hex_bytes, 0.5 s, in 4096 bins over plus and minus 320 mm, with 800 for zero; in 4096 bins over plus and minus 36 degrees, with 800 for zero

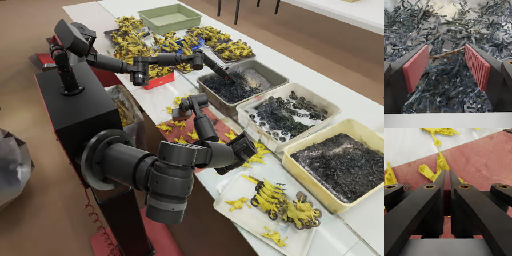R -69 918 1028, -12 79 60, 98 0 20, 0. L 261 859 1347, 64 70 33, 46 0 -89, 50. Camera 956, 0 69 73, 100 -1 0

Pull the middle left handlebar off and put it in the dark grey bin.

8368067FC9886C657B6EB7FD7FF8008008008008D8
